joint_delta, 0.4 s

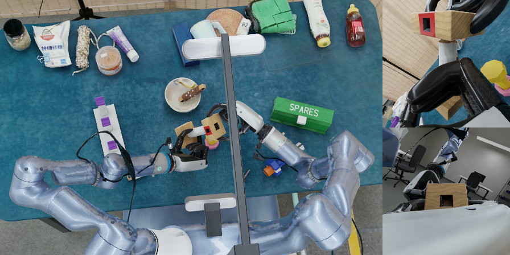R joints 45 -97 -5 -68 -94 87 55, 336 -36 203, -33 94 2, 86 30 41, 63, tips -9 84 129, -23 135 146, -25 79 89, -39 79 74, -58 82 68. L joints -43 -76 -27 -113 9 3 -125, 344 20 156, 96 -22 -16, -26 -65 -71, 23, tips 3 97 119, 24 117 143, 24 77 86, 39 75 74, 56 75 66. Camera -133 70 1474, 35 -3 -94, -8 -100 0

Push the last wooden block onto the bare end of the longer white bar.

R503476505522504495499454t500500500i500500500m500500500 L500500500500500500500477t500500501i500499500m500500500
